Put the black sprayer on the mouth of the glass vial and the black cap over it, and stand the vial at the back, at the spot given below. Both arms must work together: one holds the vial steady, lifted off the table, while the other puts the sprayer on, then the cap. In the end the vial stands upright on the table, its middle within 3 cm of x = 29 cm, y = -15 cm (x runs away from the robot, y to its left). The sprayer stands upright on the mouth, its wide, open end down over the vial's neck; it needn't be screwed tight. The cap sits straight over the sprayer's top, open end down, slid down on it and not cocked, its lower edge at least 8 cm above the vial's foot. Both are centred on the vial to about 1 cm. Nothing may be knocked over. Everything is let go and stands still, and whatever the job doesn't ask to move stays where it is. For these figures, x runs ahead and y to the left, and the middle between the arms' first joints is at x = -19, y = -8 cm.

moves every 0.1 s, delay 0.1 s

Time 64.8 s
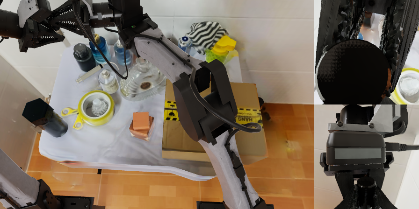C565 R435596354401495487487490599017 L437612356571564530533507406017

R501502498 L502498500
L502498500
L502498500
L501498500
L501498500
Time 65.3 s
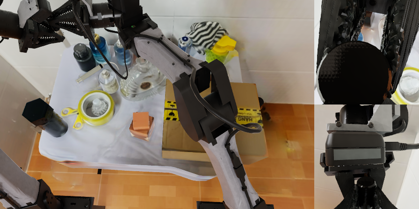C565 R435596354401496487487491599017 L437612356570565529533507406017

L502497500
L502498500
L502497500
L501498500
R500494500503500502500
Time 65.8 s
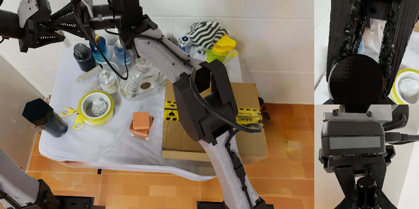C565 R435598354401497487487494599017 L438612356571564529533507406017

R500494500503500502500
R500494500503500502500
R500494500503500502500
R500494500503500502500
R500495500503500502500
R500495500
R500496500
R500497500
R500498500
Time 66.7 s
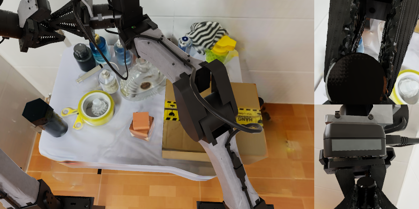C565 R435597354401496487487492599017 L438612356572563529533507406017

hold
hold
hold
hold
R500500500499500500528
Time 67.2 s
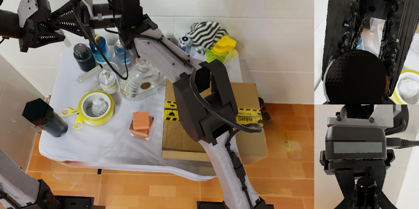C565 R435596354401496487487491599017 L438612356572563529533507406017

R500499500500500500528
R500500500500500500517
hold
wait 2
R502499500499499500500
R504499501
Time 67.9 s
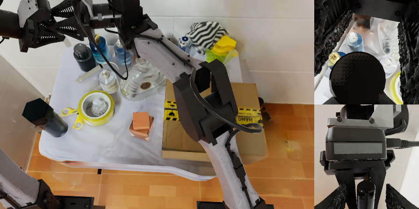C565 R435596354401496486487491599044 L438612356572563529533507406017

R510498502499497500500
R514498503499497500500
R521497507499496500500
R527497511499497500500
R536496514498499499500
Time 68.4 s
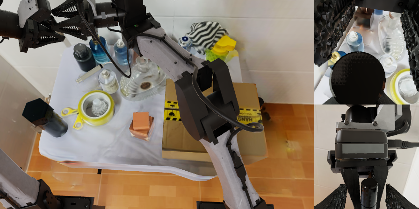C565 R439596354402496482483491598044 L438612356571564529533507406017

R541495515497500499500
R532496510497500499500
R530494504491505496500
R528489499487509493500
R530486494483513490500
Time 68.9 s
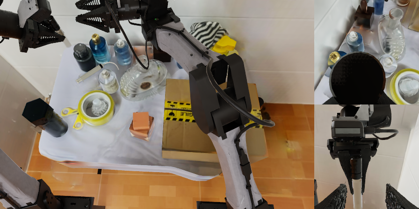C565 R452597359401497486486499599044 L438612356571564529533507406017

R530486493483516488500
R535495496482519486500 L512502507496495504490
R537507498480521484500 L523504514491491507490
R541515497479521483500 L534503520489485510490
R545518494480522482500 L540500524489481511490
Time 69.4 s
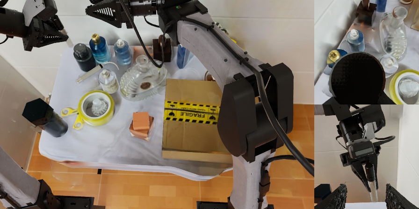C565 R463587355400509504505517598044 L443613358566569528537502407017

R536517495485517486500 L526499522493482509490
R538514493487516486500 L520497524495478508490
R540513491488516486500 L520497525496475507490
R537515491488515487500 L517496524498478506490
R542512489489515487500 L525493523500478505490
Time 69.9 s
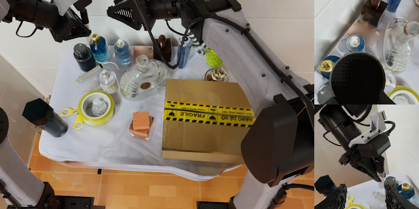C565 R477588353405524521528528592044 L456614363552579532555498416017

R544511487489516487500 L525492524501476504490
R541513487489514487500 L521493524502477503490
R544514485489515487500 L523492524503476502490
R545515484489516486500 L523493524503475502490
R543515484490515487500 L521494523504477502490
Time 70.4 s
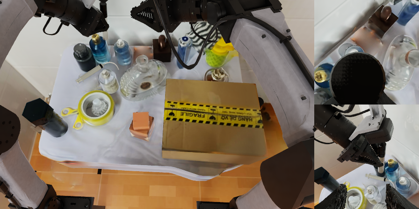C565 R493587349416539536549531581044 L467612367539582542574499433017

R545515483490515487500 L524497522504476501490
R547517482490515487500 L523503522503475501490
R544519483489514488500 L520506521503476501490
R545519482489515487500 L522509520504475501490
R546518481489516487500 L521512518504474502490
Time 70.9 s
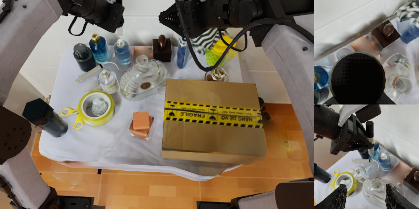C565 R507587345427550547565530569044 L477612367529582549586500450017

R543518481490515488500 L519512518504476502490
R545516480491515488500 L519515515504475502490
R546517479490515488500 L518515514505474502490
R544518480490514488500 L516513512505475503490
R545519478489515488500 L518515510506475503490
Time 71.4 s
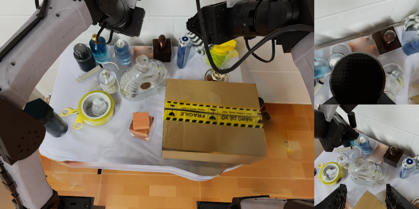C565 R523588340444562555581526552044 L485616367514583555596503472017

R545517476489515488500 L517517509506474504490
R543515476490514488500 L513519506505476505490
R544514474490514488500 L516523505505475505490
R544513473490515488500 L516528503505474506490
R541511473491514489500 L514528503504475506490
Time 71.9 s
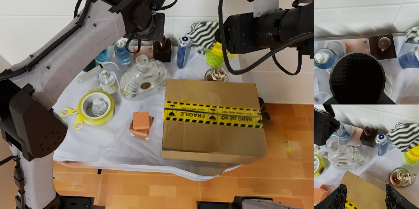C565 R539591335463572558592520533044 L494620367499580560600505496017

R541510471491514489500 L517533503505476505490
R541510469490514489500 L519536504506476504490
R540510469490514489500 L519536504507476504490
R538509468489513489500 L521539503507478503490
R535508468490512489500 L517540501507479503490
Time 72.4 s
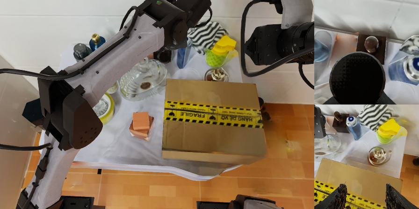C565 R553593327482580557598512514044 L507631367486577562598502519017

R532506469491511490500 L513538500507481503490
R522503476493508492500 L504528500506486504490
R518502478494506493500 L500526500505489505490
R516502479494506494500 L498524500505491506490
R517501479494506494500 L499527501504492506490
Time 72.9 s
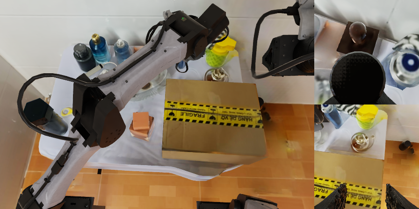C565 R561594321494585553600505503044 L512638367480575563594497533017

R515500480495505495500 L501531501503494507490
R512500482496504495500 L502528501503495507490
R508500485497502496500 L500523502504496506490
R505500488497501497500 L499519503504497506490
R504501489497501498500 L498520503504497506490
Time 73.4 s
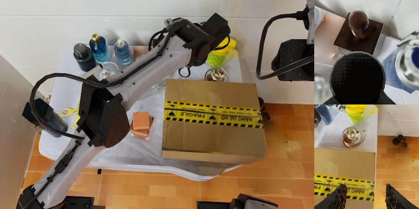C565 R564594318499586551600502498044 L512644366477575562593498537017

R504502490497501498500 L498519503504497505490
R504501491497501498500 L498519503504498505490
R504501491497501498500 L498516503504498505490
R503501492 L499509503505498505490
R502500494 L500502504505498504490
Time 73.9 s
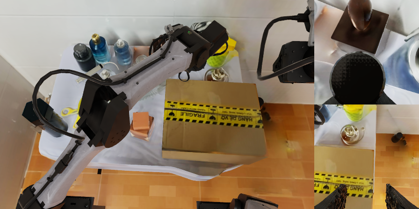C565 R565594316500587549600501497044 L512649366476575561593499537017

R501499496 L499502503505498504490
L499502503505498504490
L498502503505498505490
L499503503504498504490
L499504502503499504490
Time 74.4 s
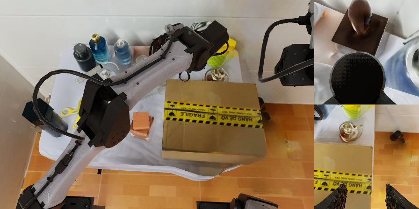C565 R565594315501587549600500497044 L512648367474573563592500538017

L500506502
L499507501
L499505501
L500502500
hold
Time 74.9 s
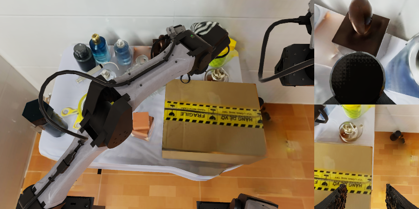C565 R565594315501587549600500497044 L512650367471571564592502539017

hold
L500502500
L500505500
L500507500
L499510499
L498513499
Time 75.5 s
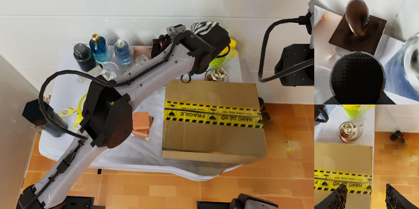C565 R565594315501587549600500497044 L513650368473571565592500539017

L497513499
L497512499
L497513499
L497512499
L497511499
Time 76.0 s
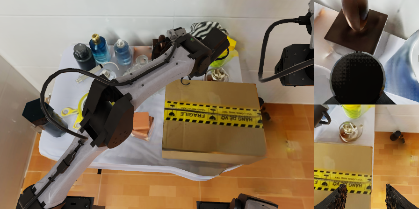C565 R565594315501587549600500497044 L513654368472571565592500539017

L497511499
L496512498
L496512498
L496511498
L496510499
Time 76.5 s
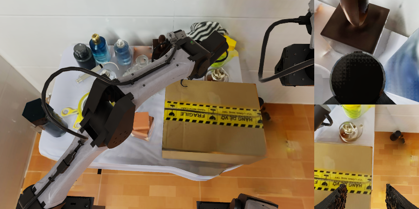C565 R565594315501587549600500497044 L513656368473571565592500539017

L496511498
L496510499
L496510499
L496511498
L496511498
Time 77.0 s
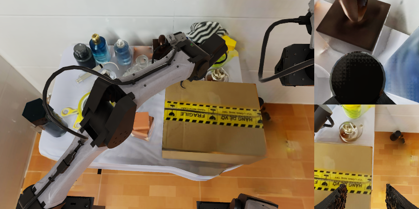C565 R565594315501587549600500497044 L513658368473571565592500539017

L496511498
L496510498
L495510498
L495510497497500501490
L495510496496500501490
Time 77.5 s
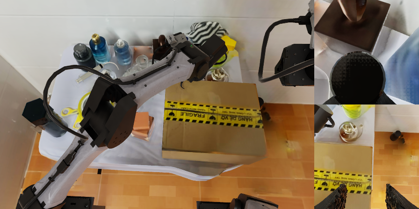C565 R565594315501587549600500497044 L513658369473570566592499539017

L495510496496501501490
L495510496496501501490
L500500500500500500490
L500500500500500500490
hold
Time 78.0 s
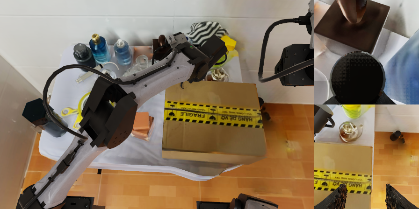C565 R565594315501587549600500497044 L513658369472569567592498540017

hold
L500500499499500500514
L499500500499500500514
L500500500499500500511
hold
hold
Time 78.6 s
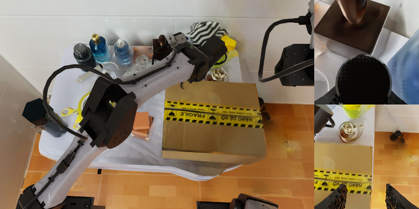C565 R565594315501587549600500497044 L513658369472569567592498540030

hold
L500499499
L499498497
L499496495498500500500
L499494494
L500490493
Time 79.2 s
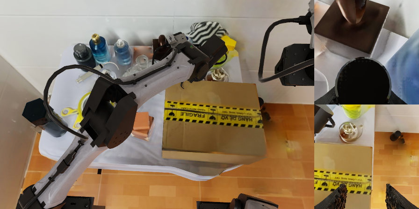C565 R565594315501587549600500497044 L513658369472569567592499540030

L502485493
L503481492499500499500
L504479490
L505477488
L505476486
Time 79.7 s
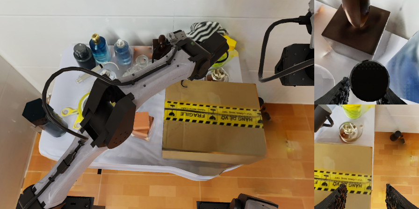C565 R565594315501587549600500497044 L513654368472570566591499540030

L502470481
L500465477499500500500
L501456474
L503442473502501497500
L504446478503501496500
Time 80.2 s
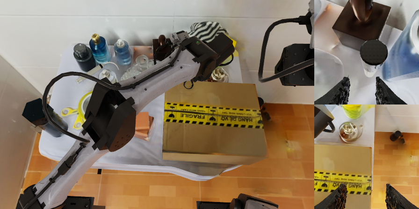C565 R565594315501587549600500497044 L514649362471571564591501540030

L501459482502501497500
L497470490
L494476495
L495476497502499498500
L496476497502499497500
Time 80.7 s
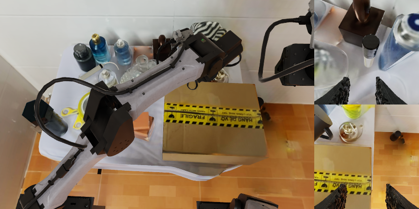C565 R565594315501587549600500497044 L516644358472571565592501539030

L497476498503500497500
L499478499503500497500
L499487500
hold
L500510500
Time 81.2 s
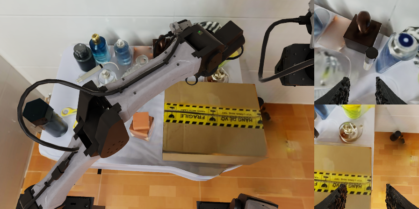C565 R565594315501587549600500497044 L515635358475570567592496539030

L500511500
L500511500
L500510500
L500510500
L500509500
L500509500
L501508501
L501507501
L501506501
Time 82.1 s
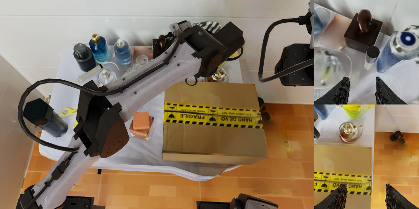C565 R565594315501587549600500497044 L515637358473570566592498539030

hold
L500497501
L500496501
L500496501
L501496501
L501497501
L501497501
L501497501
L501497500
L501497500
L501497500
L501497500
L501497500
L500498500
hold
